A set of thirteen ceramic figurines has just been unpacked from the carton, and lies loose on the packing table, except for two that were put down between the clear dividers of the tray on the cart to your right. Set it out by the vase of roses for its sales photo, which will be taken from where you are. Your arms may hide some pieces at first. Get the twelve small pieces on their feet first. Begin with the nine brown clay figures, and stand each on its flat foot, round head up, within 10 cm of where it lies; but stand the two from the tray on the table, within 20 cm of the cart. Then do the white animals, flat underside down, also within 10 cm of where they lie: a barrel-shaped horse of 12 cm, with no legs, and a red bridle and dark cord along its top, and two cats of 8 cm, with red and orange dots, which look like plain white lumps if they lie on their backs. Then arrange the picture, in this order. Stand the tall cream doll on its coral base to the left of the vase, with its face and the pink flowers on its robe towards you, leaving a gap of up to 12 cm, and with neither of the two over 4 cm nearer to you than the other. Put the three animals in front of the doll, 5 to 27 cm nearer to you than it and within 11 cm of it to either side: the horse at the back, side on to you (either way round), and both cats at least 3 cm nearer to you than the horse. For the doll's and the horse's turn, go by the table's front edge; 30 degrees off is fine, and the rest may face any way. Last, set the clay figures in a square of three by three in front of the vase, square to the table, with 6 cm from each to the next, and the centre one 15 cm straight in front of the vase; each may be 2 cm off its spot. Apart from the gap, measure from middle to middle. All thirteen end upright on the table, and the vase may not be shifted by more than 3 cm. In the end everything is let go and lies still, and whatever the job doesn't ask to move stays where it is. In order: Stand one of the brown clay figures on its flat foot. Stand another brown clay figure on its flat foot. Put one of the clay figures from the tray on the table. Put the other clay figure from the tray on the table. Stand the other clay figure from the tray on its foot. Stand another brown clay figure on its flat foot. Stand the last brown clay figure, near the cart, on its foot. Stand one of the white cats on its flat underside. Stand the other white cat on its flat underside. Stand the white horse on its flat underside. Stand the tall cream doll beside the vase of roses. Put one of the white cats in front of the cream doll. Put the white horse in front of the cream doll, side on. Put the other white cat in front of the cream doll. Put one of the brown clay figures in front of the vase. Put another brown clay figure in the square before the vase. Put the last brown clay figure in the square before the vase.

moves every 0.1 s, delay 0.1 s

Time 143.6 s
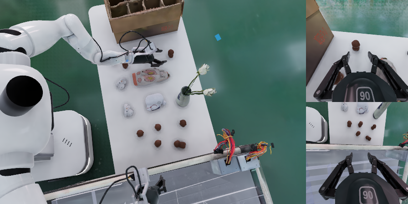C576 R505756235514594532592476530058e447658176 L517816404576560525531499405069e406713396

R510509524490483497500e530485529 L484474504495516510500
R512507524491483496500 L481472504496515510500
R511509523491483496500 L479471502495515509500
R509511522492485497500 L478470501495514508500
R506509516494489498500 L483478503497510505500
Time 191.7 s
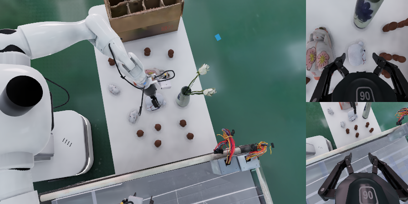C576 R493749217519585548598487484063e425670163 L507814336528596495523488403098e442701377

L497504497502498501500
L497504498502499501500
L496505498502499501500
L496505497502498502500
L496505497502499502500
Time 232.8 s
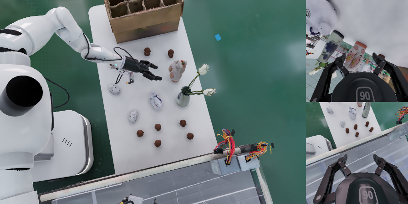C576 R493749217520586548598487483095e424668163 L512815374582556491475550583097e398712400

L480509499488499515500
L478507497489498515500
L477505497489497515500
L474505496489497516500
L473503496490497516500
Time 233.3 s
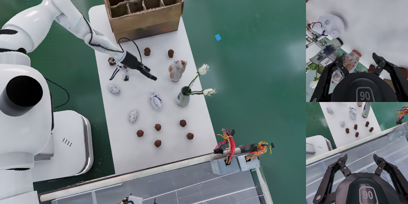C576 R493749217520586548598487483095e424668163 L501819372565573480458557570097e401699407

L470503495490497516500
L468503493491497517500
L467503494492496517500e517474504
L467502494493496516500
L465503493494495516500
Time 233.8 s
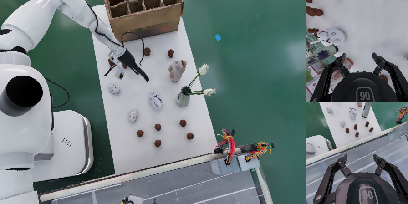C576 R493749217520586548598487483095e424668163 L484820368543585470437552558097e408687410

L466502494496496516500
L466501491497497516500
L466501492497496516500
L466501492498497515500e515490495
L467500493499496515500
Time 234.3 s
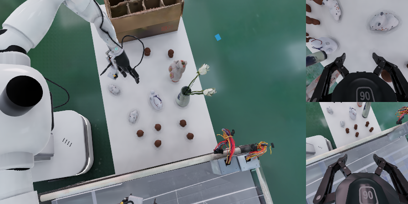C576 R493749217520586548598487483095e424668163 L467821364520592467420535549097e416679408

L467499493500497515500
L468498492501497514500
L481499495501498509500
L483498495501499507500
L482498497501497508500
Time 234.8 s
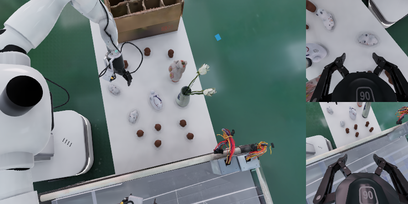C576 R493749217520586548598487483095e424668163 L454821361503595469412517544097e424674405

L481498495501498508500
L486499497501498506500
L490499497501499505500
L490499497501499505500
L492499498501499504500e502501499
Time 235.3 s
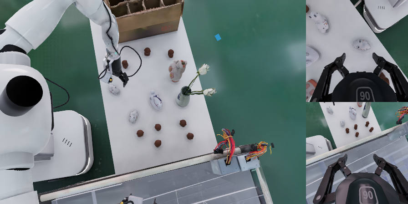C576 R493749217520586548598487483095e424668163 L447820359493595470409507542097e428673402

L493499499501499503500e500501500
L493499499501499502500
L492499498500499503500
L495499499
hold
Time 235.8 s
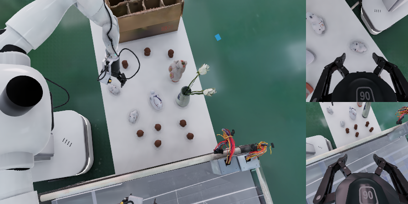C576 R493749217520586548598487483095e424668163 L443820359489595471409502541097e429673402

hold
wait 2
L499506496500499501494
L498512494500499501494
L498516495
L500515496
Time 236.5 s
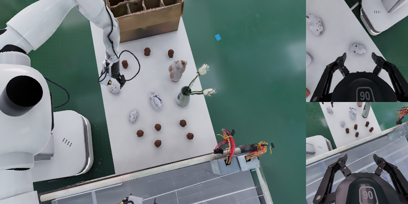C576 R493749217520586548598487483095e424668163 L442823357488595471408501540092e431676400

L500513497
L501510498
L501508498
L501507498
L501508498
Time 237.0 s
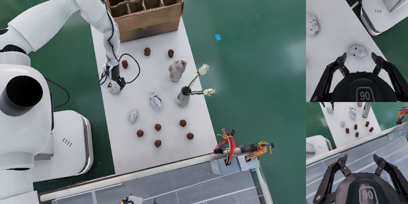C576 R493749217520586548598487483095e424668163 L441828355488595471408501540092e432680399

L501508499
L501507498
L501504499
L502501500
L502501501
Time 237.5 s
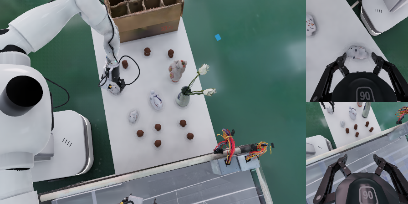C576 R493749217520586548598487483095e424668163 L441830355488595471408501540092e432682398

hold
hold
L501500501500500499460
L501500500500500499460
L499500501500500500460
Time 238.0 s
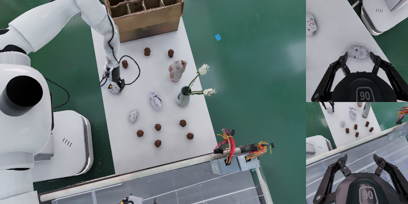C576 R493749217520586548598487483095e424668163 L442831354489595471408502540074e432682398

L500500502501500500460
L500500501501500500460
L500500500500500500460
L500496499
L500492500
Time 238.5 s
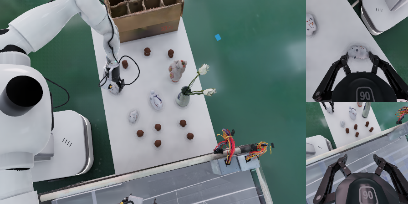C576 R493749217520586548598487483095e424668163 L442830355489595471408501539074e432681398

L500487500
L498484501
L499490501
L499497501
L498500501
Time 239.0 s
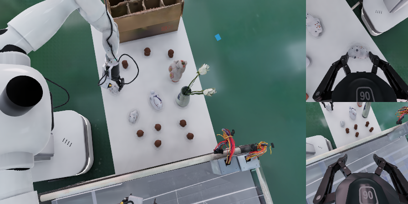C576 R493749217520586548598487483095e424668163 L442825354489595471408502539074e432677399

L498500501
hold
hold
hold
hold
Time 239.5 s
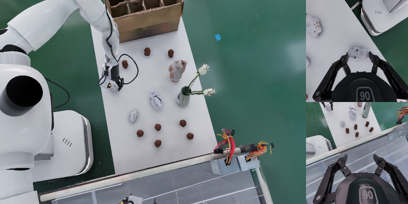C576 R493749217520586548598487483095e424668163 L441825355489595471408501539074e432677399

hold
L507498502500498500490
L514496504500496501490
L526494506500494501490
L531494506499492501490
L532496507499491501490
L531498507500492501490
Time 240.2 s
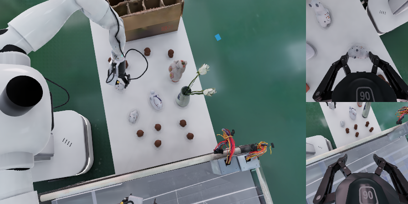C576 R493749217520586548598487483095e424668163 L453823359491595470404500528074e434679397

L531499505500492500490
L532500505499492500490
L529503506499492500490
L526504503500492500490
L518504501500495500490
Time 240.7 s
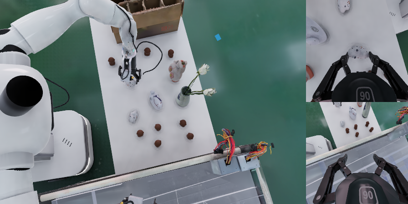C576 R493749217520586548598487483095e424668163 L469824364495595470401500514074e437685392

L513507499499497500490
L508510499499497500490
L505509498
L505507498499498500490
L505506498
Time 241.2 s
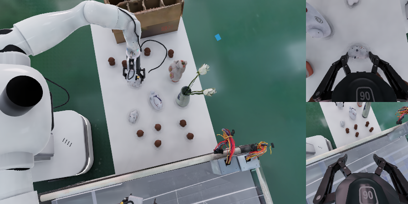C576 R493749217520586548598487483095e424668163 L473828365497595469400500509074e439691388

L503505497
L502505496
L501506496
L500506496
L500504496
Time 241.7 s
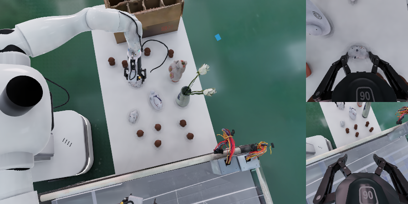C576 R493749217520586548598487483095e424668163 L474830365497595469400500509074e440695385

L500502496
L500502497e498500503
L499502497e498499503
L499502497e498498503
L498502498
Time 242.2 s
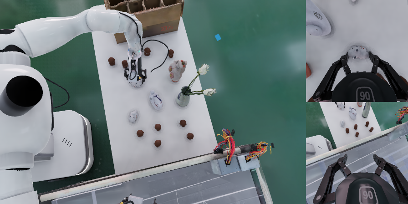C576 R493749217520586548598487483095e424668163 L475830365498595469400500509074e440696384

L498502498e499498503
L498502498e499497503
L498502498e499498503
L498502498e499498503
L498502498e499498503
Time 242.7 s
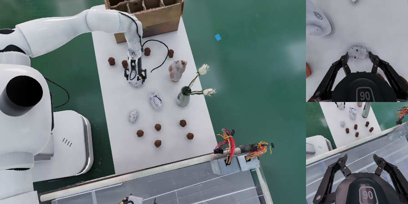C576 R493749217520586548598487483095e424668163 L475831365498595469400500508074e440696384

L498501498500500500524e499497503
L498501498500500500524e499497503
L498501499500500500521
L501500500500500500507
hold
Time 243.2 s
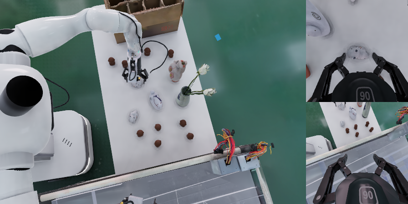C576 R493749217520586548598487483095e424668163 L474831365498595469400500509097e440696385

L500500497
L500500498
L500488503
L500476507
L509470508503495501500
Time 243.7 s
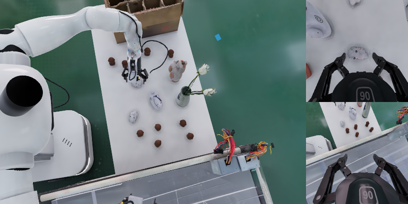C576 R493749217520586548598487483095e424668163 L474826365497595468400500509097e441691386

L514471504505490503500
L522478492506488501500
L524487487507488500500
L525491480506489498500
L526493481506489497500
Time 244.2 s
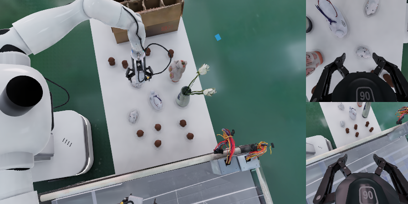C576 R493749217520586548598487483095e424668163 L484816360502597477401498484097e445677386

L525496479505490496500
L525498478504490495500e512488483
L523500477503490495500e512490481
L522501477503491495500
L514501486502495496500
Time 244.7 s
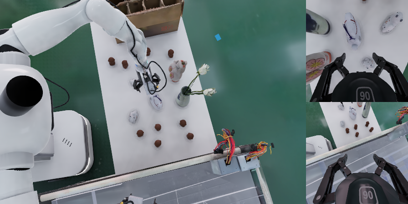C576 R493749217520586548598487483095e424668163 L496815348513598484407506463097e451670377

L512502488501496497500
L511503489501494497500
L512502485501495497500
L509502490501496498500
L508501493501497498500e503501492
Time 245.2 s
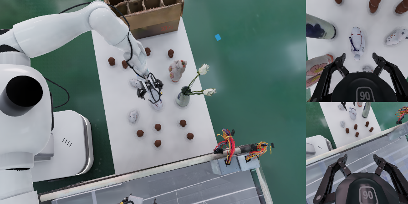C576 R493749217520586548598487483095e424668163 L501817341519597487412511454097e456667369

L505501494501497499500e502501494
L504502493500499499500
L504502494500498499500
L504502496
L504502495501498499500
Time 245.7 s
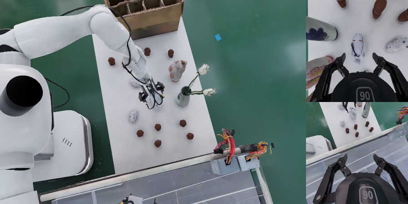C576 R493749217520586548598487483095e424668163 L503817337521597487414512450097e457668365

L505501497
L503500499
L502500502
L502500502
L502500502
L502500502
L502500502
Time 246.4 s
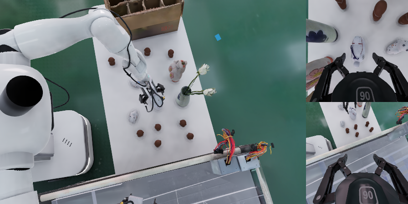C576 R493749217520586548598487483095e424668163 L504818336522597488415513448097e458668362

hold
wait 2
L501507500
L502513499
L502516496
L503514495
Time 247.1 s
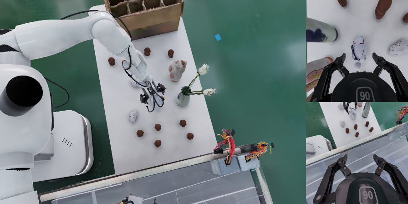C576 R493749217520586548598487483095e424668163 L505822336522597489415513449097e458672362

L503512496
L502509497
L502507497e497512505
L502507497e497512506
L502507499
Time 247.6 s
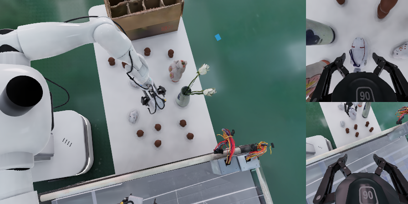C576 R493749217520586548598487483095e424668163 L506827335522597489415513449097e457678362

L502507500
L502506499
L501503498
L500500497
L500499497
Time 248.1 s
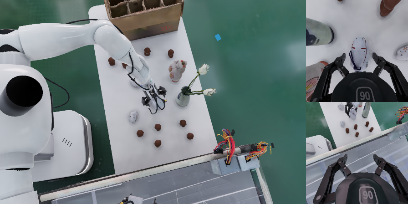C576 R493749217520586548598487483095e424668163 L506829336522597489415513449097e456682362

L500499498
hold
hold
L501500499500500499460
L501500500500500499460
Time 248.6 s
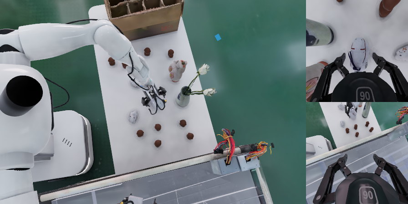C576 R493749217520586548598487483095e424668163 L507829335522597489416513448089e457682362

L500500500500501500460
L500500500500500500460
L500500500500499500460
L500500500500500500460
L500500500500500500460
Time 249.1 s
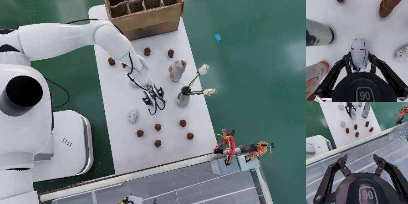C576 R493749217520586548598487483095e424668163 L506829335522597489415513449061e457681362

L500496500
L500492500
L502487501
L502484501
L501489501
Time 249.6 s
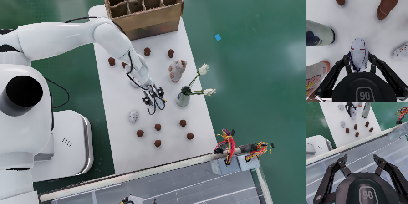C576 R493749217520586548598487483095e424668163 L506825335522597488415513448061e457678362

L501496502e498499506
Le498503506
hold
hold
hold
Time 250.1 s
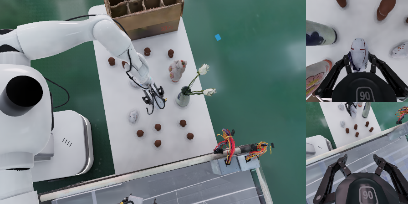C576 R493749217520586548598487483095e424668163 L506824335522597488415513448061e457676364

hold
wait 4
L498498506500502501490
L497496513500504501490
L496495524500504501490
L494495530499505502490
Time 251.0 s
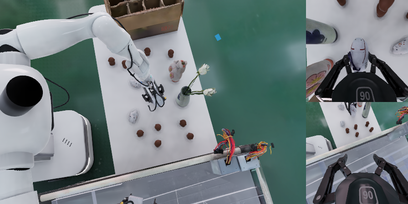C576 R493749217520586548598487483095e424668163 L506822340521597488412513454061e454677369

L493497533499505502490e483509531
L493498532500503501490
L492500531500504501490
L493500532500505501490
L493501532499504501490
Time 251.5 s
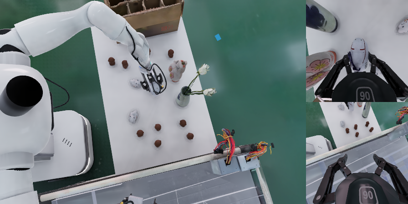C576 R493749217520586548598487483095e424668163 L502821357517597486408511463061e447681381

L492502531499505500490
L492504528499504500490
L493505524500503500490
L496504517500502499490
L497507511499502499490
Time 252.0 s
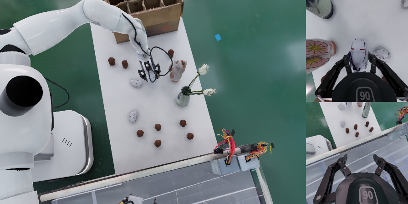C576 R493749217520586548598487483095e424668163 L499823370517597484405512471061e442685388

L498509507
L498509505500501500490
L499507502
L500506500
L500504500
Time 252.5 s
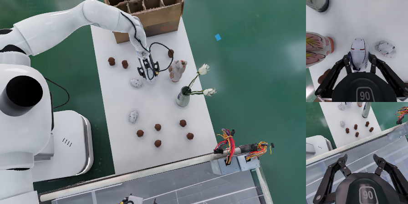C576 R493749217520586548598487483095e424668163 L498827374517597484404512473061e440689388

L500505498
L500506497
L500506497
L501503497
L499503497
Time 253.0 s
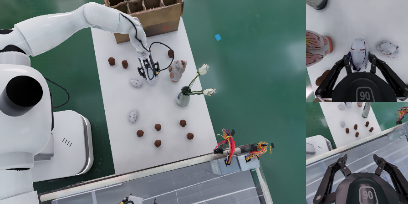C576 R493749217520586548598487483095e424668163 L499829375517597484405513473061e440692387

L497503497
L497503497
L497503497
L497503497
L497503497
L497503497
L497503497499501500514
L497503497499501500511
L496502498500501501510
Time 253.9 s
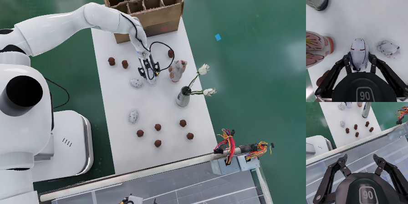C576 R493749217520586548598487483095e424668163 L498830374517597483404512474070e440692386

hold
hold
hold
hold
L498488502
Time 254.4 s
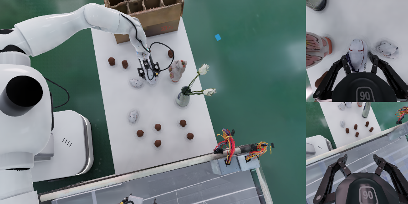C576 R493749217520586548598487483095e424668163 L498830374517597483404512474072e440690387

L496476504
L499461497499504499500
L500454488499509500500
L501459476499511500500
L500468470498511500500
